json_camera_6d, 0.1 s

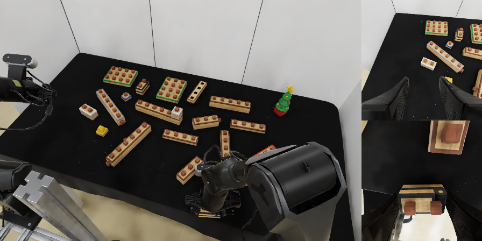R 84 258 710, 0 63 78, 100 5 -4, 70. L -399 -79 727, 9 -4 99, 99 11 -9, 48. Camera 736, 0 -63 -77
{"right": {"position": [0.084, 0.258, 0.710], "rotation": [0.060, -0.778, 0.626, 0.998, 0.048, -0.036], "gripper": 0.070}, "left": {"position": [-0.399, -0.079, 0.727], "rotation": [0.107, -0.993, -0.048, 0.990, 0.111, -0.088], "gripper": 0.048}}

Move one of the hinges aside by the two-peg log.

{"right": {"position": [0.084, 0.258, 0.711], "rotation": [0.060, -0.778, 0.625, 0.998, 0.048, -0.035], "gripper": 0.063}, "left": {"position": [-0.399, -0.079, 0.727], "rotation": [0.105, -0.993, -0.046, 0.990, 0.109, -0.088], "gripper": 0.048}}
